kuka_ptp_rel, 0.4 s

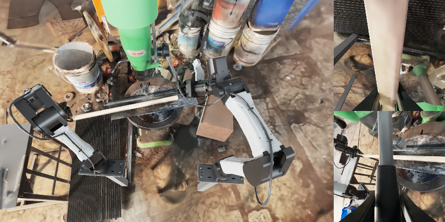R joints 22 73 76 -50 -36 16, 266 -68 289, 29 75 -59, 46 -65 -60, 27. L joints 47 110 72 -58 8 -60, 233 499 26, 4 -16 -99, 96 29 -1, 19. Camera -172 -37 901, 48 3 -88, 6 -100 0

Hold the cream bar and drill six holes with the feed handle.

R: GRIP(0.0)
L: PTP_REL {A1 0.28, A2 -0.23, A3 -0.37, A4 0.20, A5 0.20, A6 0.19}
L: GRIP(0.0)
